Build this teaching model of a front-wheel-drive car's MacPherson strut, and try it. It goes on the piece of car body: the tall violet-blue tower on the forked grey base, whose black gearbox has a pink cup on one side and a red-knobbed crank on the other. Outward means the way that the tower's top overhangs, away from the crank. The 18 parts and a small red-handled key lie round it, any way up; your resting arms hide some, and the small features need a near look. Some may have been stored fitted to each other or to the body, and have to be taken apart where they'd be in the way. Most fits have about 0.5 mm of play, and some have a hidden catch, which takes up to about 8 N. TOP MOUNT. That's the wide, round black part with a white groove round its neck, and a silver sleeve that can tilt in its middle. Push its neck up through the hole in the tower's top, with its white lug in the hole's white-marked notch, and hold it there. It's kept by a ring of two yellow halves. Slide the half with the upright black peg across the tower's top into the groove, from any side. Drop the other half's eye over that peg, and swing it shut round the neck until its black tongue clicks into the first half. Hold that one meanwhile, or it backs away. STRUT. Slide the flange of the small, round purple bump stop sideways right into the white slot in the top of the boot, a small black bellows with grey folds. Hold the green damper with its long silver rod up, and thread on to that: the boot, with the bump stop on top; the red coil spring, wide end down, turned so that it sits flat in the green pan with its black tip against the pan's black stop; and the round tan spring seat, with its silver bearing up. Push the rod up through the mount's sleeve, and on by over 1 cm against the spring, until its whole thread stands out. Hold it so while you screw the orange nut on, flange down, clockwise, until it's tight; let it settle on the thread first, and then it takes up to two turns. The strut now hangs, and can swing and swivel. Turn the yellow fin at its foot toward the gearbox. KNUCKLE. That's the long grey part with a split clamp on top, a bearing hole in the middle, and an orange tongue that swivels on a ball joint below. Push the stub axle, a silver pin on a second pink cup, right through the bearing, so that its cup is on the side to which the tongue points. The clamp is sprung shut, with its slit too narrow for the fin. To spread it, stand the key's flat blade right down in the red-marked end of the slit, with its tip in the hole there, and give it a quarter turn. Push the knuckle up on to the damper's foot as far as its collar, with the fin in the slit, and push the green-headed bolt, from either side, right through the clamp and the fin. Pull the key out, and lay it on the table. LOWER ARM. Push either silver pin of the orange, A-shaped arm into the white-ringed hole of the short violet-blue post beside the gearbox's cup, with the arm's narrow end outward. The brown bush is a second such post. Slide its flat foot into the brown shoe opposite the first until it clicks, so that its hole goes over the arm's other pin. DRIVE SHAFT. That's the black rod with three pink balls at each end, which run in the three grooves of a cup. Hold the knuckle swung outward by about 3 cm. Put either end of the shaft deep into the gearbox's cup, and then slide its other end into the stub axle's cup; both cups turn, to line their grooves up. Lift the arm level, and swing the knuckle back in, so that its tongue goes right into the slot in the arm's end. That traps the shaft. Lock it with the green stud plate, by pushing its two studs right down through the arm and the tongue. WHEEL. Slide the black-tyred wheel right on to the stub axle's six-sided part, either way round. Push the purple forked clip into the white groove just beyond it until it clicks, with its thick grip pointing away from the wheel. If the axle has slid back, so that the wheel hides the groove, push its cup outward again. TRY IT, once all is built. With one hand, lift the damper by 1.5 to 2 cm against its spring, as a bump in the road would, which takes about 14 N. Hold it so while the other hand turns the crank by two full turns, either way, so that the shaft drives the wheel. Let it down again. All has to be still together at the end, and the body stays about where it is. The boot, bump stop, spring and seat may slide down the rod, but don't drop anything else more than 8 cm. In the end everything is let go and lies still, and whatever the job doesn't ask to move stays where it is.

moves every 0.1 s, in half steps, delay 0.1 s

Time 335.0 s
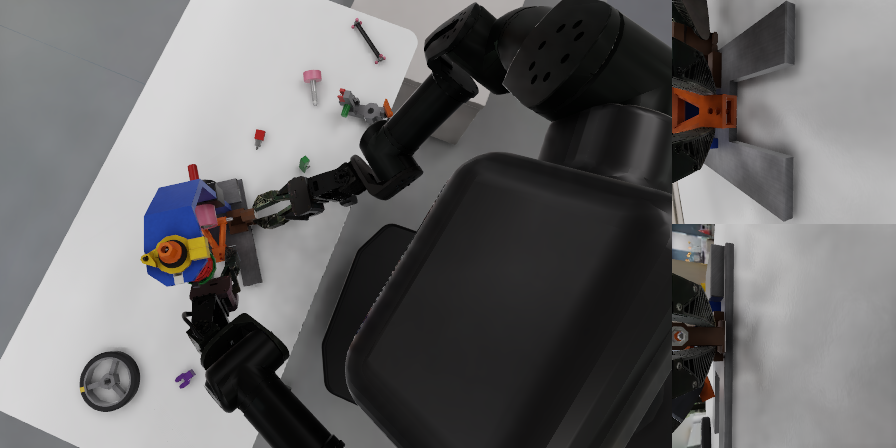C580 R451735295415549481523501403018e557640337 L434734277483567572403501477030e507656180

R496500497
R495500498
R495500498
R493500499
R493500499
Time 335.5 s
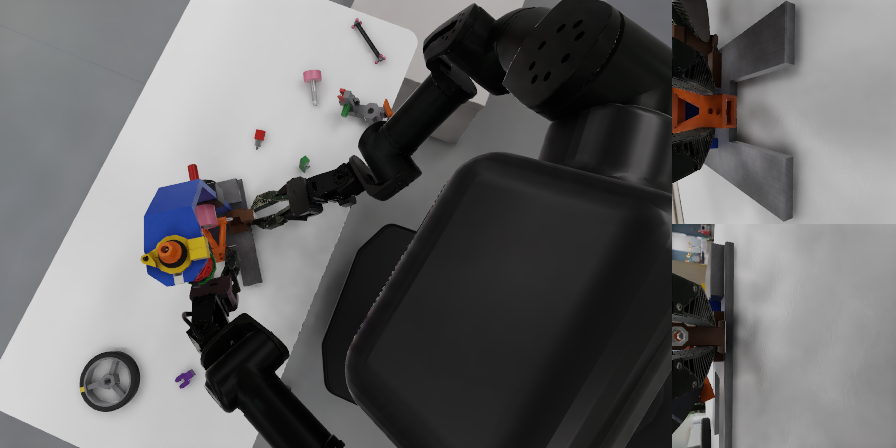C580 R450735295415549481522501403018e557641337 L434734277483567572403501477030e507656180

R493500499
R495500498
R496500497
hold
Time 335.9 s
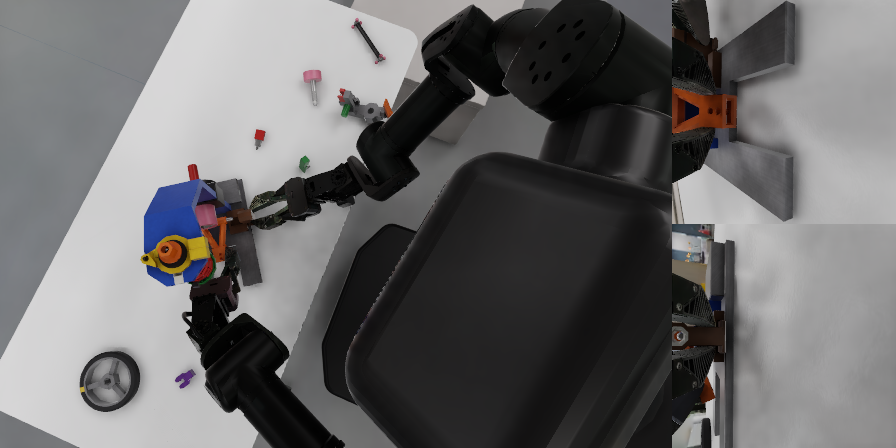C580 R449735295415549481522501403018e556641336 L434734277483567572403501477030e507656180

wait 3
R497500499
R496500500
R493500499
R492500498
R492500498
R493500499499500498490
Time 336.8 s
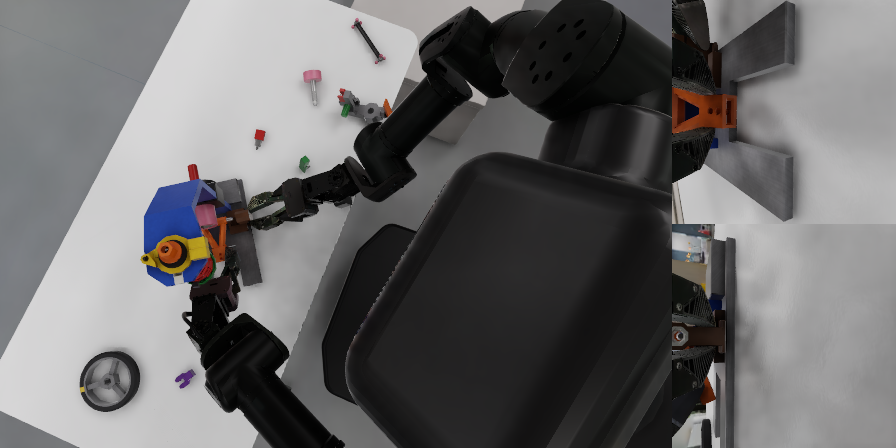C580 R448735294415549481522501403018e555641336 L434734277483567572403501477030e507656180

R493500499
R495500498
hold
hold
